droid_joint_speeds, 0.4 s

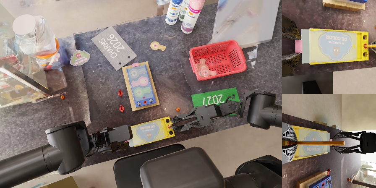R joints 65 -93 -24 -130 -41 -12 30, 231 -99 35, 0 89 -46, 100 0 0, 6. L joints -113 69 -120 -152 71 53 -12, 230 110 21, 0 -42 -91, -100 0 0, 30. Camera 166 54 931, 25 -6 -97, -25 -97 0

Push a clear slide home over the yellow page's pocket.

[0.00, 0.00, 0.00, 0.00, 0.00, 0.00, 0.00, 1.00, 0.07, -0.22, 0.08, 0.07, 0.25, -0.02, 0.25, 0.84]
